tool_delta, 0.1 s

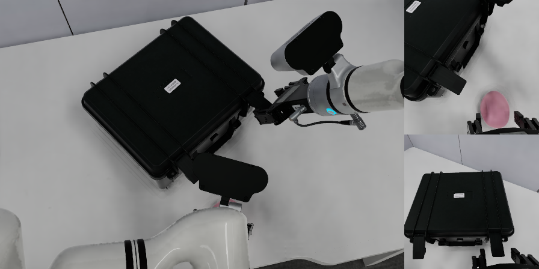R 117 656 355, -38 85 37, 71 1 71, 50. L 34 751 182, 5 93 35, 97 4 -24, 61. Camera 824, 0 91 41, 100 0 0

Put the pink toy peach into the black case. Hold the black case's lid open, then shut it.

R503503500499502500499 L500504500500501501500
